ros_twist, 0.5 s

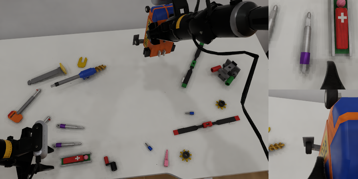R 494 -110 221, 63 25 -74, 24 -96 -12, 68. L 219 240 54, 4 -50 -86, -100 -6 -1, 41. Camera 19 24 718, 51 -6 -86, -11 -99 0

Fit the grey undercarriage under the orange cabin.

right_twist: {linear: {x: -0.008, y: -0.007, z: -0.021}, angular: {x: 0.08, y: 0.15, z: -0.18}}
right_gripper: {position: 0.057}
left_twist: {linear: {x: 0.000, y: 0.000, z: 0.000}, angular: {x: 0.00, y: 0.00, z: -0.01}}
left_gripper: {position: 0.042}
